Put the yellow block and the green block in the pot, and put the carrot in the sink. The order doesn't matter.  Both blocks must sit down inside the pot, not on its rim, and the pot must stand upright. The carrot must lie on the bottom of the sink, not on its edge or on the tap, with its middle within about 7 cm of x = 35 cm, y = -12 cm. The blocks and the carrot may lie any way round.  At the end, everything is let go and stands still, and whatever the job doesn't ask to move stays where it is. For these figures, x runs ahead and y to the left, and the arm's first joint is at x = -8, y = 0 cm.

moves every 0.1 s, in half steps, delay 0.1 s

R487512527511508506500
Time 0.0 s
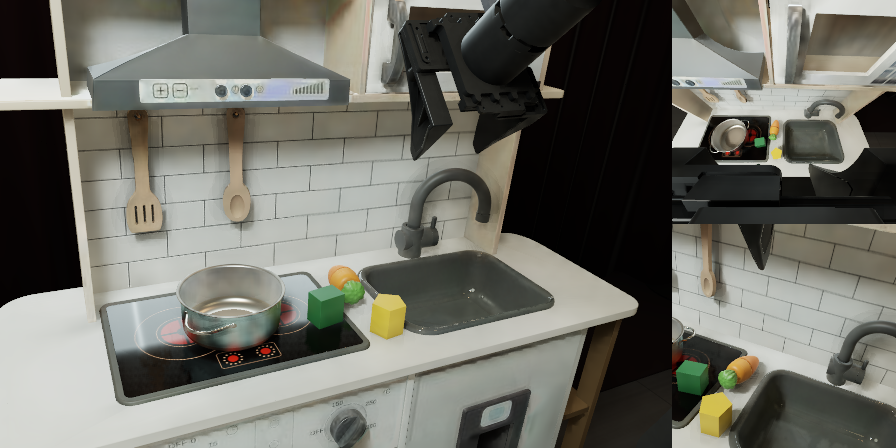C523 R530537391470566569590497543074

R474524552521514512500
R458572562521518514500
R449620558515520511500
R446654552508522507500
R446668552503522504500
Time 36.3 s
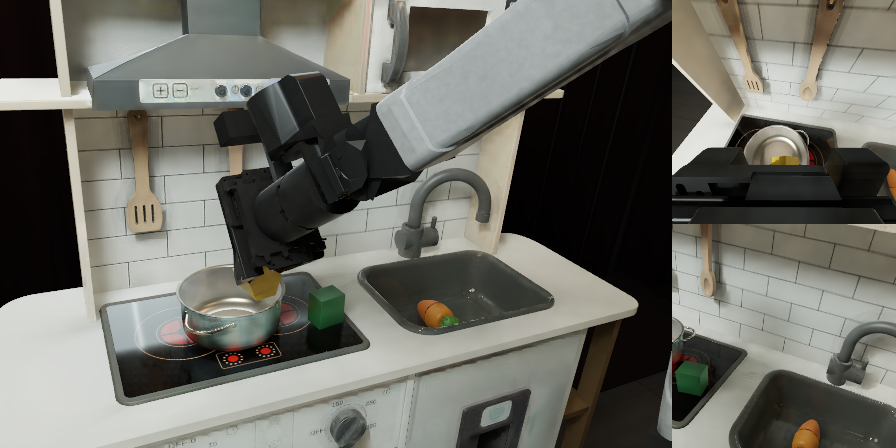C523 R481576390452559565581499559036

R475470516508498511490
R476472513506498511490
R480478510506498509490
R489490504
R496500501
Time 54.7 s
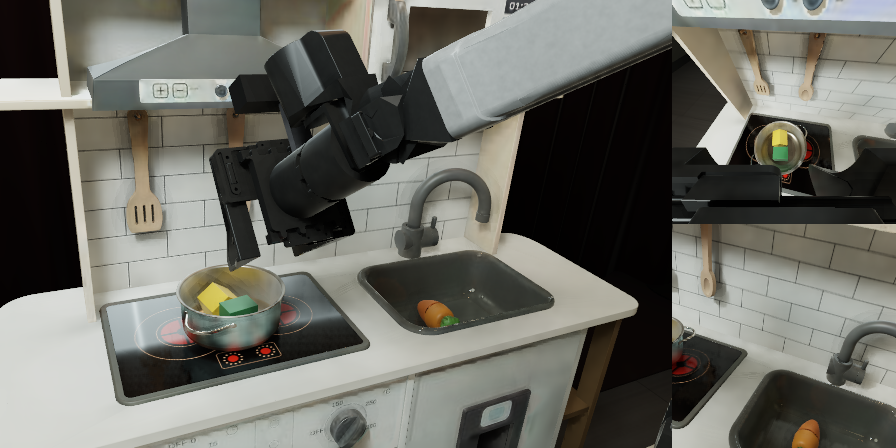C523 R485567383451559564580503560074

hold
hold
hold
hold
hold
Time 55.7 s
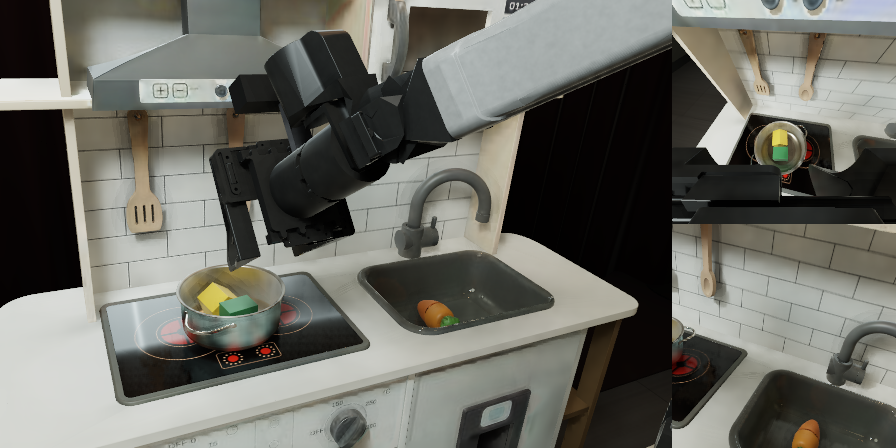C523 R485567383451559564580503560074

done
